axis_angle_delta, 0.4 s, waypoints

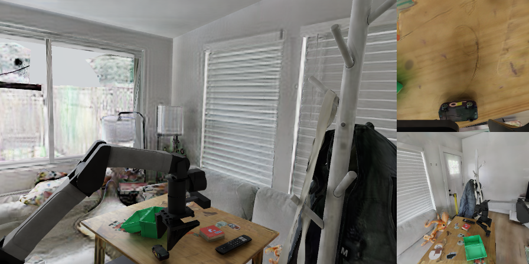R 419 -77 61, 5 0 -100, -18 -98 0, 74. Camera -14 -719 502, 65 75 -12, 76 -65 5

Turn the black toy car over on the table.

position: -0.3 1.0 -2.4; rotation: 0.02 0.55 0.83 6.5
